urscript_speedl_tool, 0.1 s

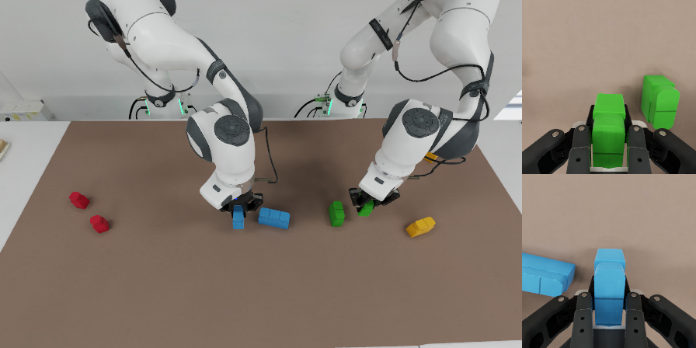R -49 720 381, 0 100 0, -100 0 -2, 31. L 321 716 402, 0 100 0, -100 0 -2, 31. Camera 791, 2 81 59, 100 -2 0

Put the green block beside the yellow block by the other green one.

speedl(in_tool([0.011, -0.005, 0.067, 0.00, 0.00, 0.00]), a=5) # right
rq_move(255) # right
speedl(in_tool([0.002, 0.001, 0.084, 0.00, 0.00, 0.00]), a=5) # left
rq_move(255) # left
